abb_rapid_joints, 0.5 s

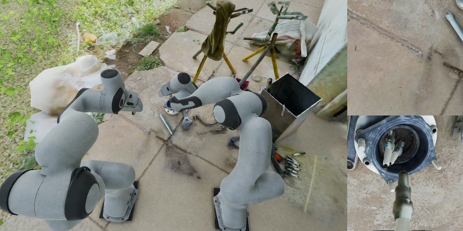R joints 13 37 18 -104 -27 169 -121, 628 87 182, 41 30 -86, -59 81 0, 12. L joints -1 -38 0 -158 -1 120 44, 333 299 324, 1 -1 -100, 2 -100 1, 78. Camera -196 8 1134, 55 3 -83, 8 -100 1
T_ROB_R: MoveAbsJ [12.8,37.4,18.4,-103.7,-27.4,168.7,-120.7], vmax, fine, tool0;
T_ROB_R: g_MoveTo 12.2;
T_ROB_L: MoveAbsJ [-0.5,-38.2,0.0,-157.7,-0.9,119.9,44.0], vmax, fine, tool0;
T_ROB_L: g_MoveTo 78.0;

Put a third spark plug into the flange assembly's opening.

T_ROB_R: MoveAbsJ [21.7,43.0,7.3,-103.0,-29.6,176.6,-112.1], vmax, fine, tool0;
T_ROB_R: g_MoveTo 5.7;
